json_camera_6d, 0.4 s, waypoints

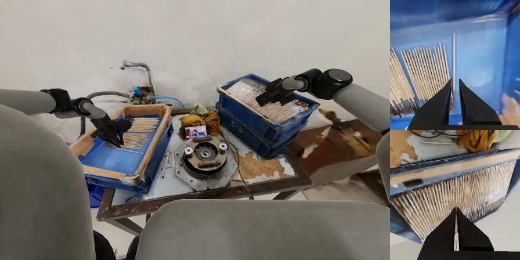R 330 -124 607, -2 28 96, -44 -86 24, 3. L -310 59 563, 25 79 55, -27 61 -75, 15. Base. Camera 607, 0 -70 -71
{"right": {"position": [0.330, -0.124, 0.607], "rotation": [-0.896, 0.422, -0.140, -0.444, -0.862, 0.243], "gripper": 0.003}, "left": {"position": [-0.310, 0.059, 0.563], "rotation": [0.930, -0.042, -0.366, -0.268, 0.606, -0.749], "gripper": 0.015}, "base": [0.000, 0.000, 0.000]}

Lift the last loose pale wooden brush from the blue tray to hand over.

{"right": {"position": [0.332, -0.121, 0.611], "rotation": [-0.898, 0.418, -0.138, -0.440, -0.864, 0.246], "gripper": 0.000}, "left": {"position": [-0.311, 0.063, 0.566], "rotation": [0.929, -0.041, -0.367, -0.268, 0.606, -0.749], "gripper": 0.016}, "base": [0.000, 0.000, 0.000]}
